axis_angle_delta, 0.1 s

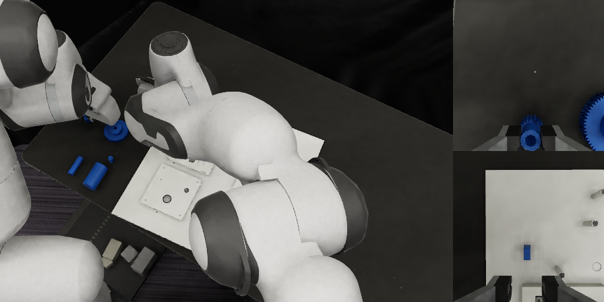R 464 293 74, 0 0 -100, 11 -99 0, 25. L 374 524 30, 0 0 -100, 11 -99 0, 15. Camera 37 -89 1035, 38 23 -89, 52 -86 0

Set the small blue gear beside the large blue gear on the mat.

right position: 0.0 0.0 0.0; gripper: 2.6
left position: 0.0 -0.1 -0.5; rotation: -0.10 -0.94 0.34 0.1; gripper: 0.0
